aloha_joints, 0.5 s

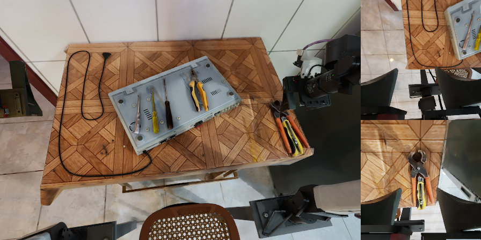R joints -17 91 65 -44 -4 -15, 306 -400 82, 33 -3 -94, -2 -100 3, 80. L joints 12 77 83 -68 6 10, 278 359 229, 49 -1 -87, 1 -100 1, 86. Camera 46 58 589, 44 -12 -89, -13 -99 7
[0.212, 1.341, 1.452, -1.188, 0.106, 0.180, 0.99, -0.292, 1.593, 1.130, -0.776, -0.063, -0.260, 0.92]

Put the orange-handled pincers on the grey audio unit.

[0.212, 1.341, 1.452, -1.188, 0.106, 0.180, 1.00, -0.309, 1.597, 1.086, -0.740, -0.101, -0.296, 0.92]
